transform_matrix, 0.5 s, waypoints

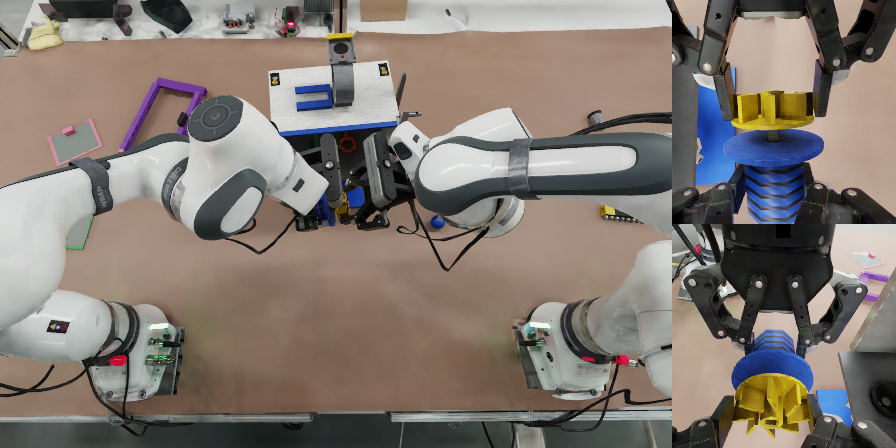R 233 10 279, -4 72 -70, 99 12 8, 61. L 227 70 263, 3 -25 -97, -100 -10 -1, 45. Camera -51 23 935, 35 0 -94, 0 -100 -1
right matrix: -0.141 0.989 -0.037 0.233 0.687 0.125 0.716 0.010 0.713 0.076 -0.697 0.279; gripper: 0.061
left matrix: 0.094 -0.995 0.032 0.227 -0.963 -0.099 -0.251 0.070 0.253 -0.007 -0.967 0.263; gripper: 0.045

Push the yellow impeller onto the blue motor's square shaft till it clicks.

right matrix: -0.137 0.990 -0.041 0.236 0.690 0.125 0.713 -0.002 0.711 0.069 -0.700 0.275; gripper: 0.021
left matrix: 0.103 -0.994 0.030 0.226 -0.963 -0.108 -0.248 0.073 0.250 -0.003 -0.968 0.261; gripper: 0.004
